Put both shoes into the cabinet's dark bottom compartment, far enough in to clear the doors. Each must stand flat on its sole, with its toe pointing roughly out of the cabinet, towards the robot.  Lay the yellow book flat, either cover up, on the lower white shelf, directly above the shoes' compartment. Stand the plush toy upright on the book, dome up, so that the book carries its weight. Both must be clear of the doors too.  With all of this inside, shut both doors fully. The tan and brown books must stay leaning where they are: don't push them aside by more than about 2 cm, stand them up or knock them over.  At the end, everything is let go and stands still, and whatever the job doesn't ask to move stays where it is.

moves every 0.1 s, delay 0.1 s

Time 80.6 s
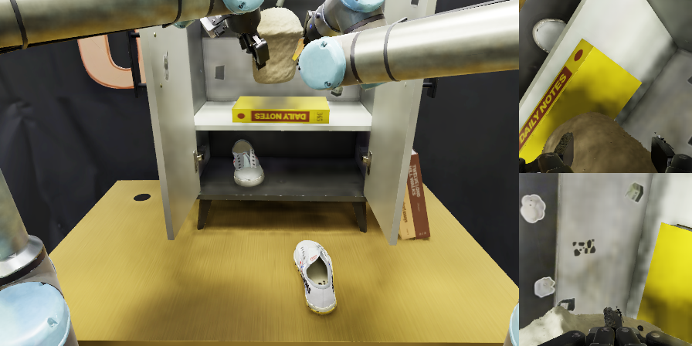C523 R527520493479538590509593463000 L495524487512570570449444565070

R498509515 L504508514
R498509514 L504507514
R498508512 L504507512
R498509511 L505508511
R498510512 L504509510
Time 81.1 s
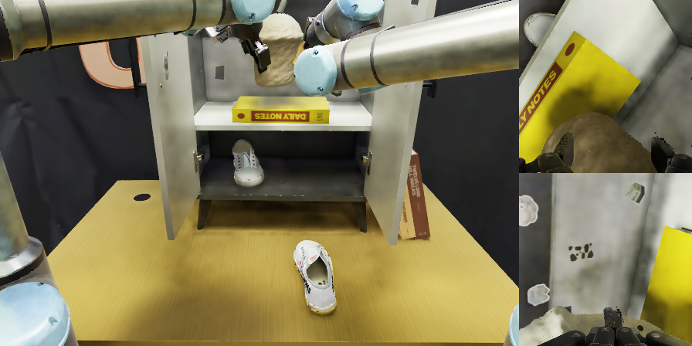C523 R528524499479538590509593463000 L496528493512570570449444565070

R498512513 L505511511
R498512512 L505511511
R498513512 L505512512
R498511511 L504510511
R497513509 L504511509
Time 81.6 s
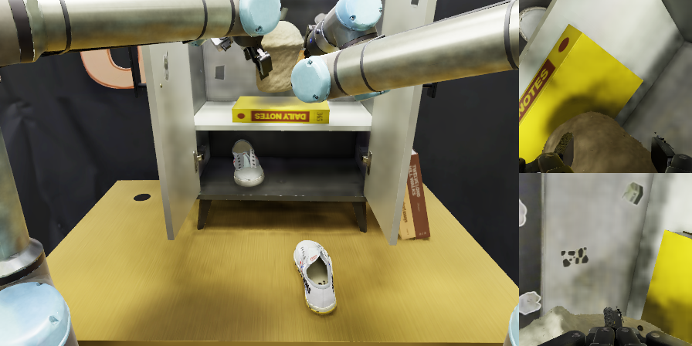C523 R529529505479538590509593463000 L497533499512570570449444565070

R497514507 L503513506
R496517506 L503516505
R496517505 L503516505
R496518503 L503516503
R496519501 L503517500
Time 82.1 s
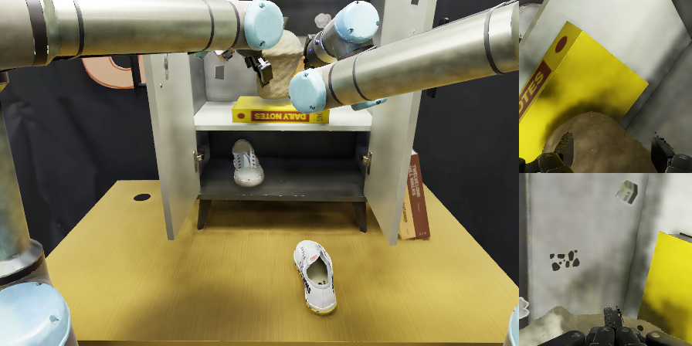C523 R529534508479538590509593463000 L497538502512570570449444565070

R496514499 L503512498
R500507500 L500506498
R504503502500500500500 L496502497500500500500
R510502502500502500500 L492501497500498500500
R514501502500504500500 L488498498500496500500
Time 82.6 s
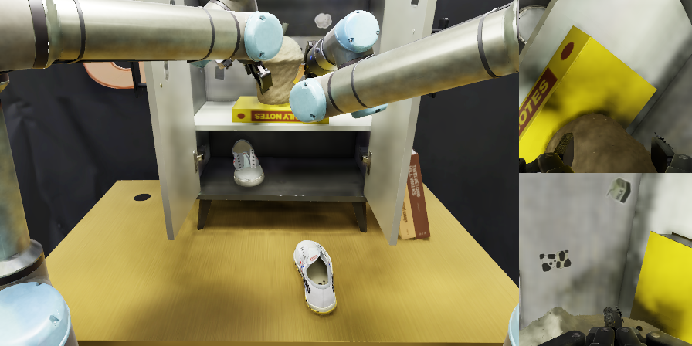C523 R530537508479537590508593464000 L496542501512570570449444565070

R513492488499504500500 L489488485500496500500
R509482473 L492479472500497500500
R501473457 L498470458
R496471452 L503469456
R492469449 L505467453
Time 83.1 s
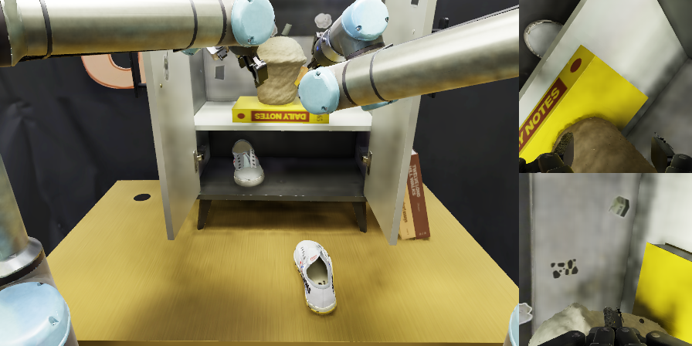C523 R532529496482538591507593463000 L493533489509570570446444563070

R493469448 L506467453
R495481467 L503477470
R498493486 L501489486
R500502501
hold
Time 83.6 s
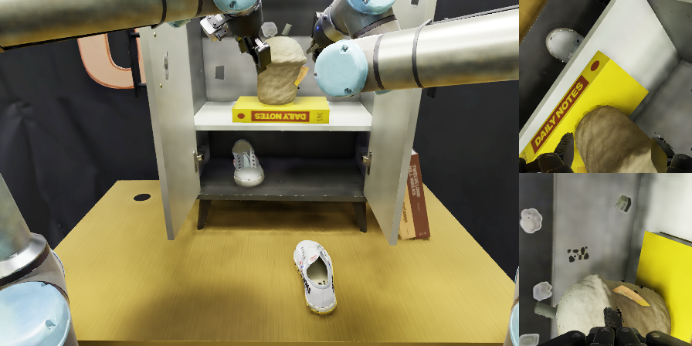C523 R530521483482538591507593463000 L494525477509570570446444563070

hold
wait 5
R500500500505492480540
R500500500509484460540
R500500500513477444540
R499500499512477444540
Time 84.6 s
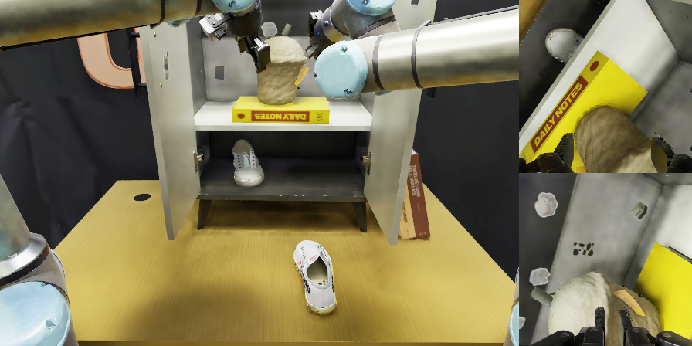C523 R530521484483538591547584474027 L494525477509570570446444563070

R499499499508485464540
R499500500503494485540
R499498500500500500535
R499498500500500501522
R499499499501500500509
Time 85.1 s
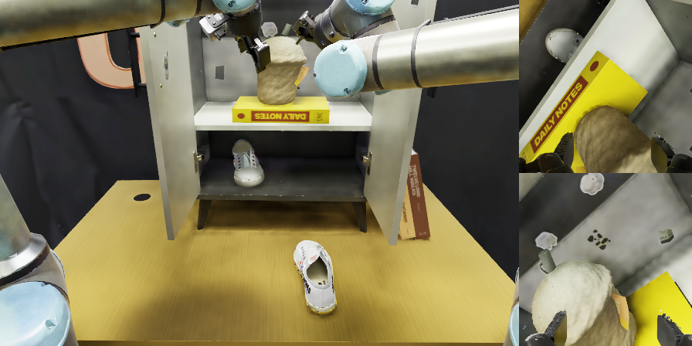C523 R530521484483538591574566486087 L494525477509570570446444563070

R500499499
hold
hold
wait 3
R498507499498499498500
R492529496493497493500
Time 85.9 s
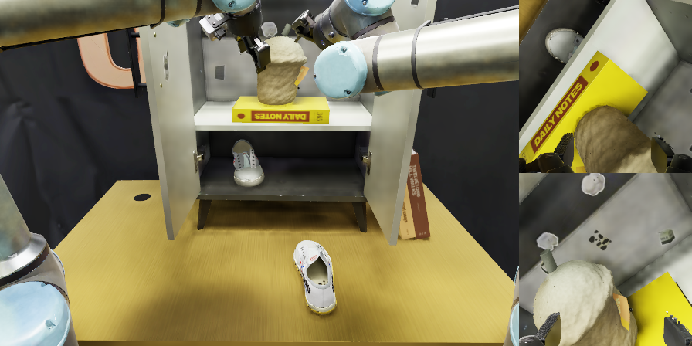C523 R530521483483538591574566486088 L494525477509570570446444563070

R485559490485494486500
R483587482479492479500
R487602472474491476500
R495604464473491475500
R504595461474492477500
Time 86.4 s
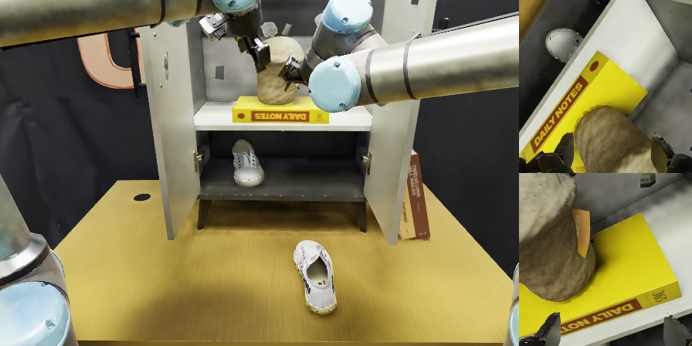C523 R525557475489569572591536479088 L494525477509570570446444563070

R508576464479494481500
R508550474486496487500
R504524487493498494500
R501508496
R500502500
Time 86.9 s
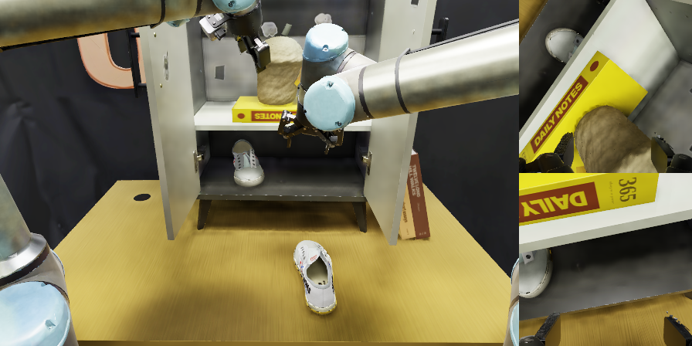C523 R527577464499583555597515480088 L494525477509570570446444563070

hold
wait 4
R498508498497499498500
R495527491490496494500
R493552481479492488500
R494573469468488484500
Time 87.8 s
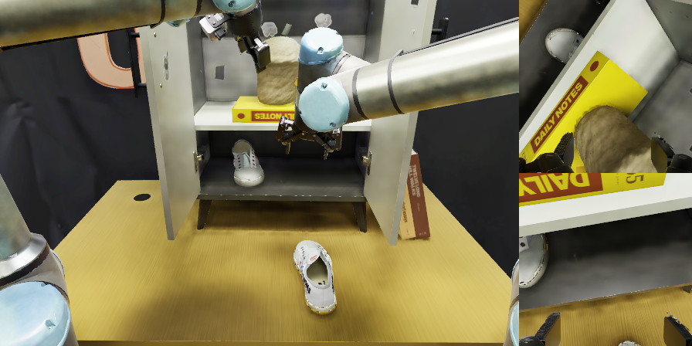C523 R526586462502589546598507483088 L494525477509570570446444563070

R497581458459488482500
R501578449455489483500
R503567445455492486500
R504551448459495490500
R503535457466498493500
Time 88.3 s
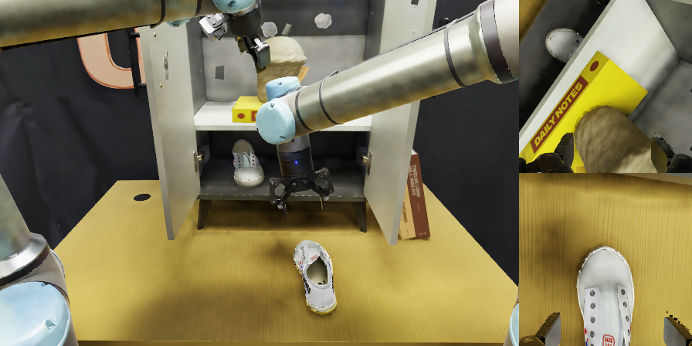C523 R525618440521596482598480504088 L494525477509570570446444563070

R502519473478500496500
R501509487490500498500
R500502497
hold
hold
